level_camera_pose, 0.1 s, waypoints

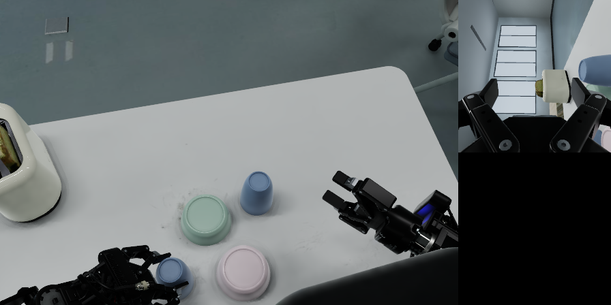R 184 702 311, -79 -1 61, 0 100 1, 87. L -106 829 182, 61 69 39, 55 -1 -83, 64. Camera 914, 0 88 47, 100 0 0
R546676328421499561500600501087 L473707295561569539555499417064

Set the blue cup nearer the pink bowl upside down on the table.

R546676328421500561501600500087 L473707295561568540555498417023
